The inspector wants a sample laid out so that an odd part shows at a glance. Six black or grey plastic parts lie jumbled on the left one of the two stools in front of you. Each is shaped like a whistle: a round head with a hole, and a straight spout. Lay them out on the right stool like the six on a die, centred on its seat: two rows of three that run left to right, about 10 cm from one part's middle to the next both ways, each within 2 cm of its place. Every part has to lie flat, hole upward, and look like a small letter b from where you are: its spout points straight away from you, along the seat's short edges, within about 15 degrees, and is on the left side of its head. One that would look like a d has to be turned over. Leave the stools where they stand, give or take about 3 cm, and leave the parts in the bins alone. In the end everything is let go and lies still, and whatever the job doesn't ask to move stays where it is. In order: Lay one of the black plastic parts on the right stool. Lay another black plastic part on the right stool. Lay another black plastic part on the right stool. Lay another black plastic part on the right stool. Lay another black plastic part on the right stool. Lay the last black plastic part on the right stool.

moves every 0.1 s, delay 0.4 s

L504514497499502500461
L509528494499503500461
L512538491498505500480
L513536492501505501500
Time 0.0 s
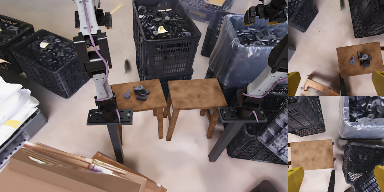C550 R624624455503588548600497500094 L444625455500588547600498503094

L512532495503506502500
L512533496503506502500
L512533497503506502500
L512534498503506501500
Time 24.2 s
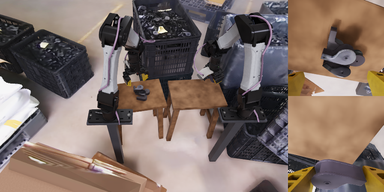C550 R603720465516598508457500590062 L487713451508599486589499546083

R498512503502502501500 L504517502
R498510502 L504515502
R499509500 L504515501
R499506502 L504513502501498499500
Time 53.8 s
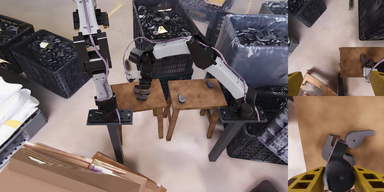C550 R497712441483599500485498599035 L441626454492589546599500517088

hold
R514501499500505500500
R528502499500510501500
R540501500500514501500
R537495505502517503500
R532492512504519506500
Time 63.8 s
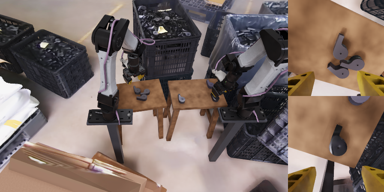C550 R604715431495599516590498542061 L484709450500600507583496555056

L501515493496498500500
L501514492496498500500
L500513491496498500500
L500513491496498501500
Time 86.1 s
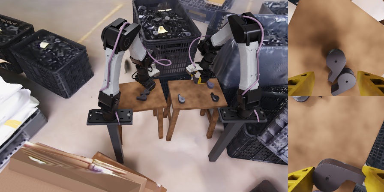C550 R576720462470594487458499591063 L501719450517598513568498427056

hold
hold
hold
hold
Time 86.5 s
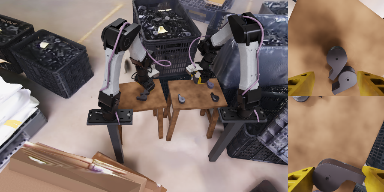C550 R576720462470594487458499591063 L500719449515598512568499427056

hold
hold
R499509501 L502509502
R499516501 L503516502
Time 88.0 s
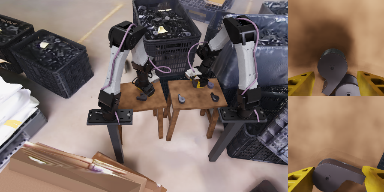C550 R576728461470594486458500591063 L500729447513599509568498426056

R498503502 L506500509503499498500
R499502501 L506499509503499498500
R499502501 L505499508502499498500
L505500508
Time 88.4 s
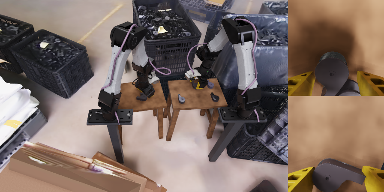C550 R576731461470594486458500591063 L500731447513599509567498426056

L504500507
L503500504
hold
hold
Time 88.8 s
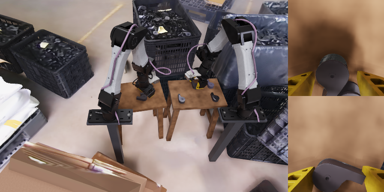C550 R576731462470594487457499590063 L501731448514599510567498426056

hold
hold
R500499501500501500527 L500500500500500500474
R500500501500501500527 L500500500500500500474
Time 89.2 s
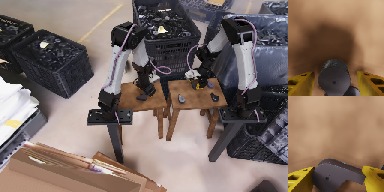C550 R576731462470594487457499590063 L502731450514598511568498427056

R500499501500500500516 L500500500500500500487
L500500500500500500494
L500500500500500500494
L500500500500500500494
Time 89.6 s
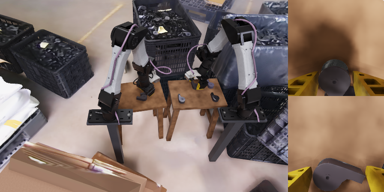C550 R576731462470594487458499591080 L502731450515598511568498427040

R502493502 L500489500500500500504
R504487502 L500478499
R508477503 L500459500
R510467504 L501443502
R511462508 L500454501
R509463510 L498473498
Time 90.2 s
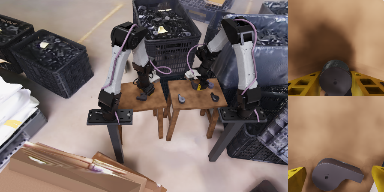C550 R576731462470594486458499591088 L502731449514598511568498427036

R508470506 L495493492497500502500
R507477501 L494499490496500502500
R507480500 L496498494
R506480503 L497497496
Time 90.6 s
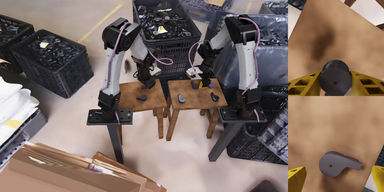C550 R578725463470594485458501591088 L503717452517597515568499427036

R506479505 L499497497
R506478506 L500497498
R505479506 L501497500
R504482505 L501497501
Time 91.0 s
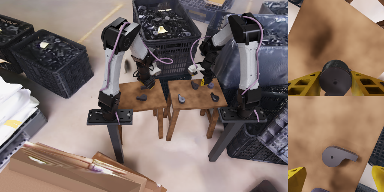C550 R579721462470594484458502591088 L502717450515598512568499427036

R503485504 L500498500
R503487503
R503488504
R503488504
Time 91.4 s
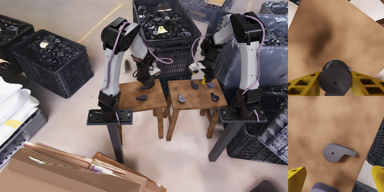C550 R580718463470594484458502591088 L502717450515598511568498427036

R503488505503500500500
R503489504
R502494502
hold
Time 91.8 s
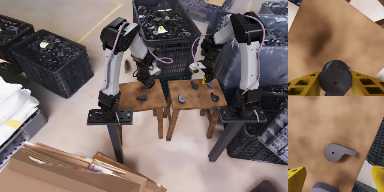C550 R580718463470594484457502590088 L502716450515598512568498427036

hold
hold
R502487500501501500500 L514500498500509501500
R503473500502502500500 L527500496500517501500
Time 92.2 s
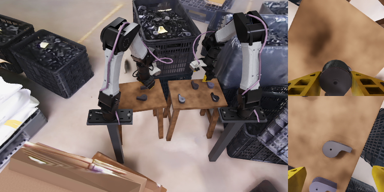C550 R581715464469594487458499591088 L502716450515598512568498427036

R507460501505504500500 L539499495501524501500
R510455502507505500500 L543501496500527501500
R515458500506506499500 L541504494499527502500
R518464496504507499500 L538505493499527503500
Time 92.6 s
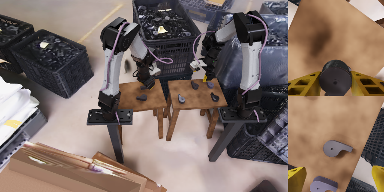C550 R581713464470594487458499591088 L503716449515598511566498425036

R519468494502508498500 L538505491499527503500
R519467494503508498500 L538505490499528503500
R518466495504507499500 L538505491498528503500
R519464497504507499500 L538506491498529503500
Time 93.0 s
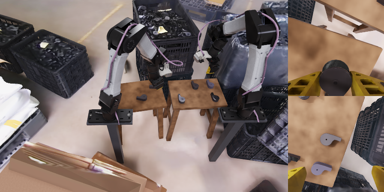C550 R584698467469595499461489591088 L518714448519598509545500410036

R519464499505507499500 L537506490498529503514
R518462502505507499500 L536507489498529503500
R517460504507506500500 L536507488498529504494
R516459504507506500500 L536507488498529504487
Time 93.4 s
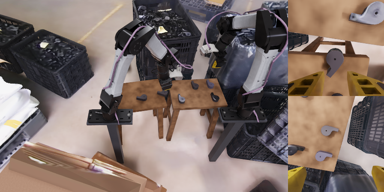C550 R590685467470595507467483593088 L531714446520598505519501402030

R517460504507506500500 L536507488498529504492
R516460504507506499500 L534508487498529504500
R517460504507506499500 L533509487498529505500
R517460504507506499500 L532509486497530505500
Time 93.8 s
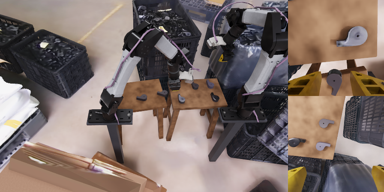C550 R597673467471595515473477594088 L545713444520598501491502400034

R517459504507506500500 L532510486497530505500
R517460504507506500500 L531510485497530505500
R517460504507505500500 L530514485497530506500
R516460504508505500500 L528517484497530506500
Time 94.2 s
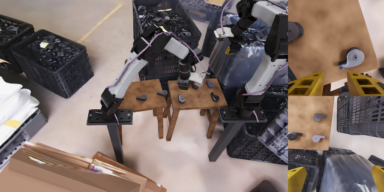C550 R602660468473593524479470593088 L560712443519598497463504407030

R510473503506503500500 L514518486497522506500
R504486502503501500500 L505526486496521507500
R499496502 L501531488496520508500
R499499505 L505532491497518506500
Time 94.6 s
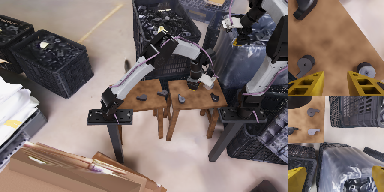C550 R609647469476591533486463592088 L574712441518598494439506421030

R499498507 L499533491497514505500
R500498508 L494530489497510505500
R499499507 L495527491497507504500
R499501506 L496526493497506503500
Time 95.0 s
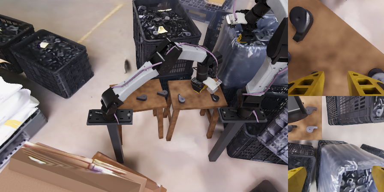C550 R611642468477591535487461591088 L580716439514599491424504435030

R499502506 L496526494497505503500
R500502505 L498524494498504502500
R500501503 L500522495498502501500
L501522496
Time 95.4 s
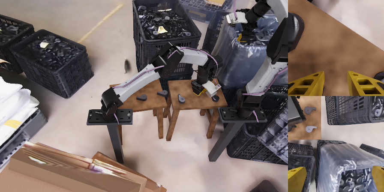C550 R611641468477590536487460591088 L580721438510599489419502442030

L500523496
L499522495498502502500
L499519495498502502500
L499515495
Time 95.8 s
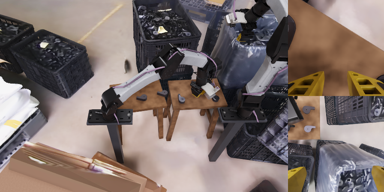C550 R611642470477590536487460591088 L580724438509599489418501443030

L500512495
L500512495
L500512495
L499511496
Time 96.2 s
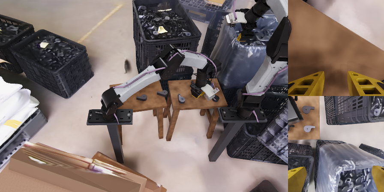C550 R611641470477590537487460591088 L579727438509599488418500443030

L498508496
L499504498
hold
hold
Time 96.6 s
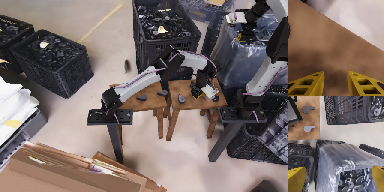C550 R611641470477590537487460591088 L580728437508599488417500444030

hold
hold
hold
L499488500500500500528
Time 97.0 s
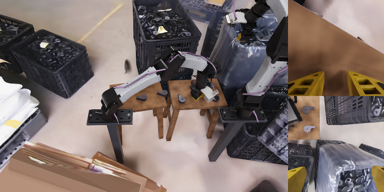C550 R611641470477590537487460591088 L580730437508599487417499445030

L499475500500500500528
L495463501501496501515
L493451502502493502500
L485448506505489502500
L475451510507486503500
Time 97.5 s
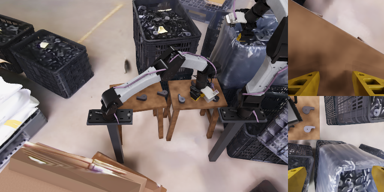C550 R611641470477590537487460591088 L579730436507599487417499445050

L464465513508484505500
L463477517509483504500
L462486521510482504500
L462487524510482503500
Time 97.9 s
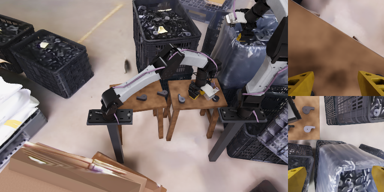C550 R611641470477590537487460591088 L576723435504599486419495441058

L465485524511482502500
L467484523512482501500
L467483523512483502500
L466485522512483502500
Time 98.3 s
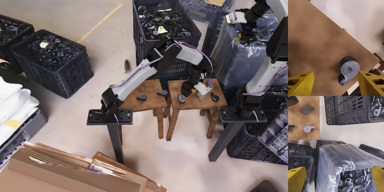C550 R611641470477590537487460591088 L562720435496599489428489431058

L467486522512484502500
L469486520511485502500
L475486519511487501500
L485486516510490500500
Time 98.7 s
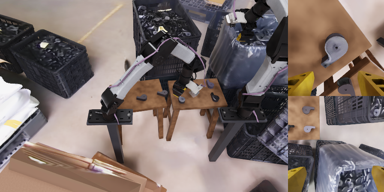C550 R611641470477590537487460591088 L549720439491599493440489421058

L487486514509492500500
L489486513508493499500
L487486512507493500500
L487485513507493500500
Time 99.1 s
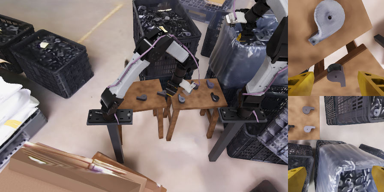C550 R611641470477590536487460591088 L539720442486599497450491414058

L488486513507493500500
L488486511507494500500
L488486511507494500500
L489486511507494499500
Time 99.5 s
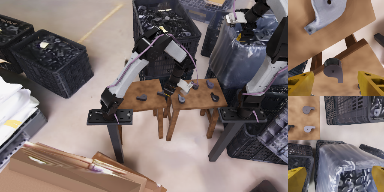C550 R611641470477590536487460591088 L536720443485599499454492411058

L492486511507495499500
L495486510506496499500
L497486509506497498500
L498486509506497498500
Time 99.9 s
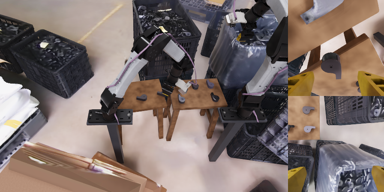C550 R611641470477590536487460591088 L533720444483599500457492410058

L498486509506497498500
L498486508505497499500
L498488508504497499500
L498493505503498500500
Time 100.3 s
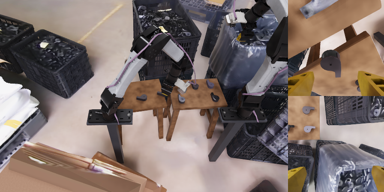C550 R611641470477590537487460591088 L532720444483599500459493409058

L497498502
L498501499
L499501499
hold
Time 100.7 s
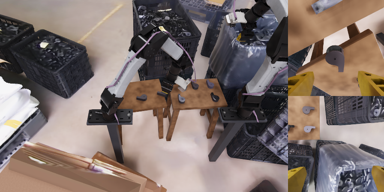C550 R611641470477590537487460591088 L532717446485599504461498408058

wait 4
L498510499
L497518500
L496526500
L496531501
L495530501
L495529501
